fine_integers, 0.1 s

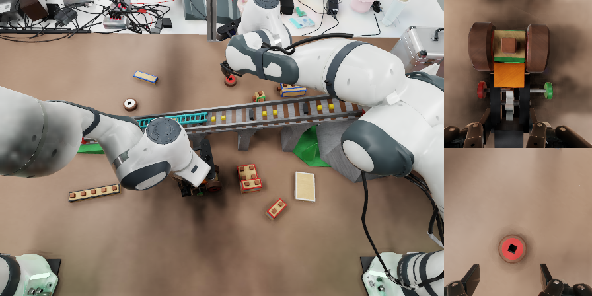R 707 -79 86, 21 15 -97, 59 -81 0, 76. L 284 85 25, 2 -5 -100, -98 -19 -1, 47. Camera -1 -5 847, 45 -3 -89, 0 -100 3
70669,-7883,8618,-28902,-9357,-3730,7579,28379,8481,2507,24035,-19815,770,4664

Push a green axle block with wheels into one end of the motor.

70683,-7904,8618,-28902,-9357,-3730,7542,28376,8479,2505,24040,-19810,769,7252
